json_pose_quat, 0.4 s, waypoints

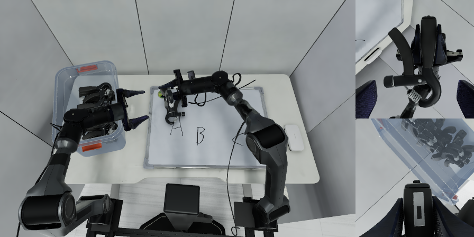R 401 81 272, 5 94 -33, -63 -23 -75, 28. L 308 146 318, 49 -82 -31, 67 13 73, 84. Camera -89 6 961, 47 2 -88, 3 -100 -1
{"right": {"position": [0.401, 0.081, 0.272], "rotation": [0.551, -0.765, 0.284, 0.173], "gripper": 0.028}, "left": {"position": [0.308, 0.146, 0.318], "rotation": [0.587, 0.659, 0.469, -0.048], "gripper": 0.084}}

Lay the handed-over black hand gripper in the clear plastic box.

{"right": {"position": [0.394, 0.079, 0.288], "rotation": [0.559, -0.758, 0.280, 0.184], "gripper": 0.000}, "left": {"position": [0.307, 0.143, 0.328], "rotation": [0.600, 0.654, 0.458, -0.042]}}
